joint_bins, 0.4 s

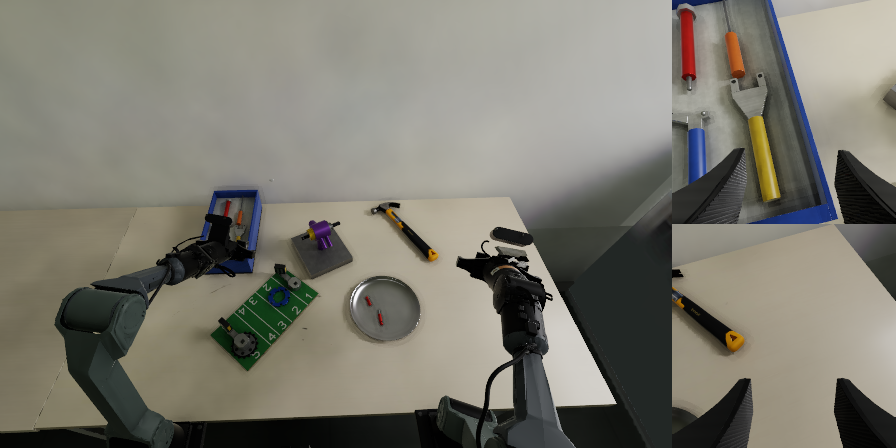R joints -20 60 -45 0 31 1, 288 -420 265, 71 -28 -65, -37 -93 -1, 47. L joints -10 108 -59 39 -1 -35, 474 211 127, 72 -15 -67, -24 -97 -4, 50. Camera -111 -55 895, 64 -2 -77, -4 -100 0

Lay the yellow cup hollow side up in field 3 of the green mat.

128 128 128 128 128 128 119 131 147 119 189 72 101 127
